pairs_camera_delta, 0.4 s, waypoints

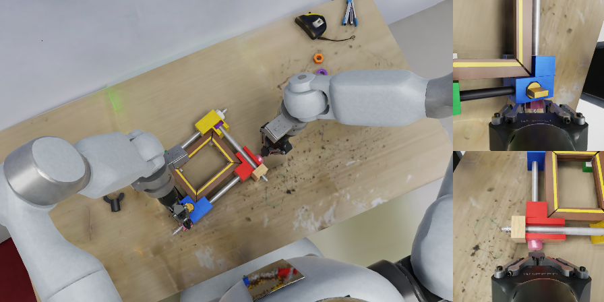R 99 12 1236, -26 43 87, -66 -73 16, 0. L -108 189 1202, 26 61 75, 59 52 -62, 30. Camera 1239, 0 -22 -98

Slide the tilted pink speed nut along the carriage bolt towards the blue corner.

R: position x=+0 y=+0 z=+0 rotation rx=+0.0 ry=-0.1 rz=+0.0 | L: rotation rx=-0.1 ry=+0.1 rz=+0.0 grip=-10
